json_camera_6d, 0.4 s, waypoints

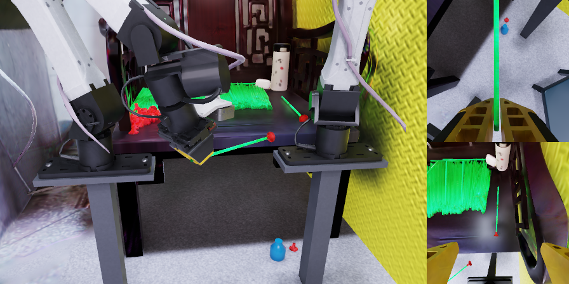R 254 -363 812, -5 60 80, 100 -3 8, 94. L -27 30 625, 29 73 61, 68 29 -67, 4. Camera 638, 0 -92 -39
{"right": {"position": [0.254, -0.363, 0.812], "rotation": [-0.070, -0.797, 0.600, 0.996, -0.027, 0.081], "gripper": 0.094}, "left": {"position": [-0.027, 0.030, 0.625], "rotation": [0.676, -0.611, 0.412, 0.678, 0.295, -0.674], "gripper": 0.004}}

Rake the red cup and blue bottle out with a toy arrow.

{"right": {"position": [0.254, -0.364, 0.812], "rotation": [-0.071, -0.798, 0.599, 0.996, -0.028, 0.081], "gripper": 0.094}, "left": {"position": [-0.027, -0.026, 0.655], "rotation": [0.672, -0.597, 0.437, 0.691, 0.295, -0.659], "gripper": 0.000}}
